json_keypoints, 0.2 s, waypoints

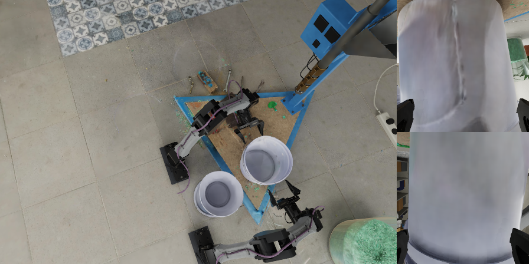R 414 -70 121, -7 98 -19, -99 -9 -12, 89. L 398 190 126, 9 -89 -45, 99 4 13, 89. Camera 42 10 1262, 10 26 -96, 94 -35 0
{"right": {"points": [422.2, -187.8, 143.8, 467.8, -65.2, 127.5, 359.9, -75.4, 114.6]}, "left": {"points": [386.5, 296.7, 179.3, 451.7, 192.0, 132.9, 343.8, 187.9, 118.5]}}

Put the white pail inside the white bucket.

{"right": {"points": [422.5, -187.2, 145.8, 466.7, -63.8, 130.7, 358.7, -75.4, 116.9]}, "left": {"points": [384.7, 297.3, 181.5, 450.0, 192.6, 134.9, 341.7, 188.6, 120.5]}}
